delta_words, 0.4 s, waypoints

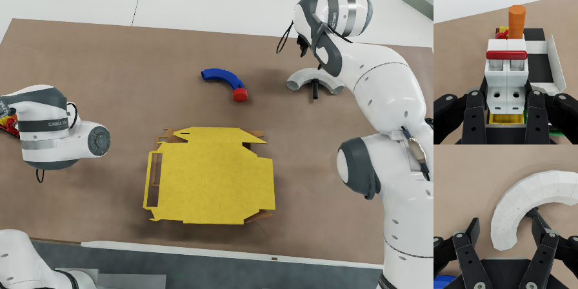R 328 875 725, 0 100 0, 69 -1 -72, 70. L -517 875 452, -76 54 35, 43 2 90, 39. Camera 965, 1 90 43, 100 -2 0

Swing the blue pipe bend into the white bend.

R down 1 away 1 tipaway 0 open 1 L right 4 down 8 tipleft 1 close 39
